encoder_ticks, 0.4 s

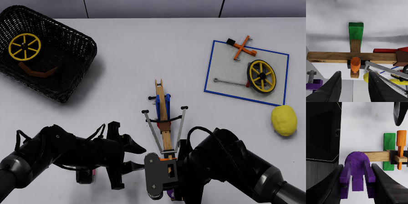R joints 51 92 -66 12 60 -54, 182 -33 154, -4 26 -97, 99 11 -1, 29. L joints -25 91 -44 -61 43 -73, 250 46 108, 7 -70 -71, 99 11 -2, 31. Camera 28 14 931, 40 0 -92, 1 -100 0
2625,3092,1302,2181,2735,1430,29,1764,3078,1546,1355,2535,1221,31

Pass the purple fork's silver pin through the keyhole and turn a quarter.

2627,3097,1313,2176,2717,1425,0,1764,3078,1546,1355,2535,1221,30
